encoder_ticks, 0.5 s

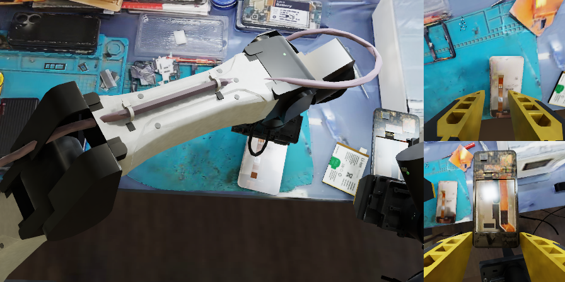R joints 28 38 37 -67 18 36, 153 -283 132, 47 -8 -88, -18 -98 0, 69. L joints -59 138 122 -65 -11 -46, 289 -106 60, 24 -4 -97, -20 -98 -1, 35. Camera 2 0 702, 37 -4 -93, 2 -100 5
2372,2478,2468,1291,2248,2453,69,1379,3619,3440,1305,1928,1526,35

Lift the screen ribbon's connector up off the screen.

2363,2475,2473,1296,2260,2450,59,1377,3625,3450,1305,1931,1525,34
